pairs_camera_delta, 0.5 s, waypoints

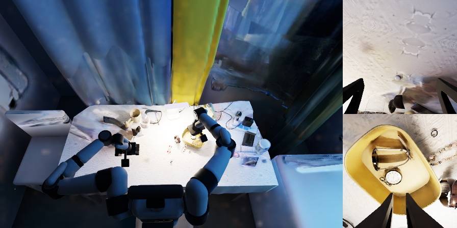R 157 135 1302, 0 56 83, -90 36 -25, 15. L -252 238 1156, -2 55 83, -100 4 -6, 89. Camera 1267, 1 -55 -83

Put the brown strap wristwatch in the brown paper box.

R: position x=-110 y=+6 z=+4 rotation rx=-0.2 ry=+0.4 rz=+0.6 grip=+23 | L: position x=-1 y=-2 z=+0
